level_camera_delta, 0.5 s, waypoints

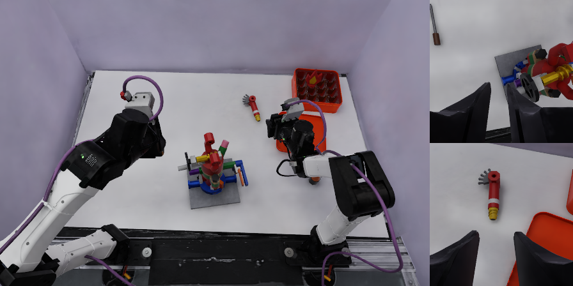R 215 846 599, -27 21 94, 96 3 27, 38. L -147 669 404, 22 60 77, 97 -21 -12, 18. Camera 965, 0 86 51, 100 0 0

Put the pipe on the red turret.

R476542556510503501501 L474467532525531493499
